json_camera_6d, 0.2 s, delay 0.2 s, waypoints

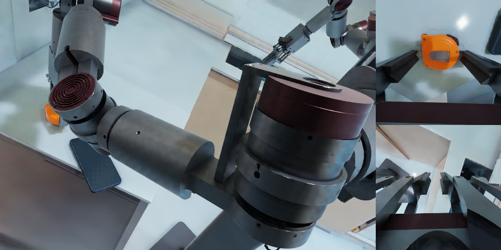R 351 -278 1186, -54 44 72, 10 -81 57, 20. L -365 -34 754, -38 62 69, 47 77 -43, 82. Camera 621, 35 -66 -66
{"right": {"position": [0.351, -0.278, 1.186], "rotation": [-0.833, -0.382, -0.401, 0.099, -0.815, 0.571], "gripper": 0.020}, "left": {"position": [-0.365, -0.034, 0.754], "rotation": [0.792, -0.162, 0.589, 0.475, 0.770, -0.426], "gripper": 0.082}}

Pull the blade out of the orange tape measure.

{"right": {"position": [0.351, -0.278, 1.186], "rotation": [-0.835, -0.377, -0.400, 0.096, -0.817, 0.569], "gripper": 0.019}, "left": {"position": [-0.366, -0.033, 0.756], "rotation": [0.789, -0.157, 0.594, 0.479, 0.763, -0.434], "gripper": 0.082}}
